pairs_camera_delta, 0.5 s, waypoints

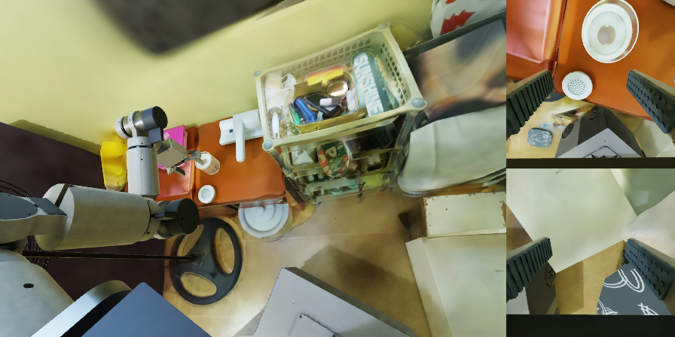R 683 437 500, 46 15 88, 82 30 -48, 76. L -222 -1 900, 35 34 87, 87 -47 -16, 75. Base. Head 34 74. Camera 636, -35 -34 -87

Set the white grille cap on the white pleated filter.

R: position x=+0 y=+0 z=+0 | L: position x=+18 y=+79 z=+67 rotation rx=-0.2 ry=+0.0 rz=+0.1 grip=+1 | base forward=+0 left=+0 turn_left=+0.0
